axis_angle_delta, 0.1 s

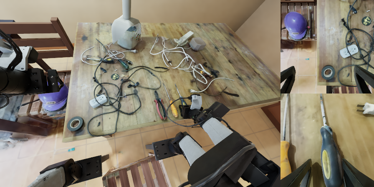R 191 -368 18, 68 -9 -73, -15 -99 -2, 50. L 289 248 243, 46 0 -89, 0 -100 0, 98. Camera 49 1 566, 43 -19 -88, -21 -97 11

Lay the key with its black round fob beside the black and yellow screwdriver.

right position: 0.0 0.0 3.3; rotation: -0.85 -0.51 -0.12 0.2; gripper: 5.1
left position: 0.0 0.0 0.0; gripper: 9.8
